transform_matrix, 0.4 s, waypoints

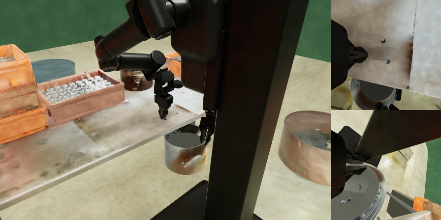R -34 -32 -59, -29 64 -71, 91 42 0, 7. L 195 26 15, 5 0 -100, -99 -9 -5, 0. Camera -621 765 669, 64 -59 -49, -68 -73 0
right matrix: -0.295 0.909 -0.295 -0.034 0.649 0.417 0.636 -0.032 0.701 -0.004 -0.713 -0.059; gripper: 0.007
left matrix: 0.094 -0.995 0.045 0.195 -0.996 -0.094 0.002 0.026 0.002 -0.045 -0.999 0.015; gripper: 0.000

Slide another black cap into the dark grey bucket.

right matrix: -0.290 0.912 -0.291 -0.034 0.650 0.411 0.639 -0.032 0.702 -0.003 -0.712 -0.059; gripper: 0.000
left matrix: 0.088 -0.996 0.034 0.128 -0.996 -0.088 0.001 0.021 0.002 -0.034 -0.999 0.014
